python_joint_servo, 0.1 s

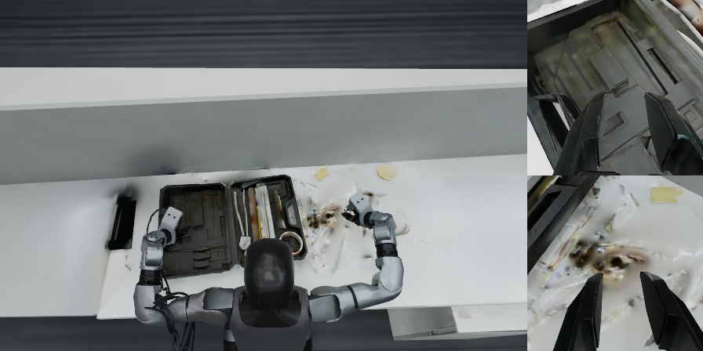R joints -44 -82 23 17 51 32 54, 338 -277 144, 55 43 -72, 62 -78 0, 30. L joints 7 79 40 -11 -53 57 -42, 269 298 147, 65 -32 -69, -43 -90 1, 31. Camera -117 32 1144, 51 0 -86, 2 -100 2
right.servo_j([-0.776, -1.439, 0.400, 0.295, 0.884, 0.565, 0.949])
right.gripper.move(0.030)
left.servo_j([0.123, 1.378, 0.702, -0.200, -0.933, 0.997, -0.734])
left.gripper.move(0.031)

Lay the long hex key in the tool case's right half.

finish()
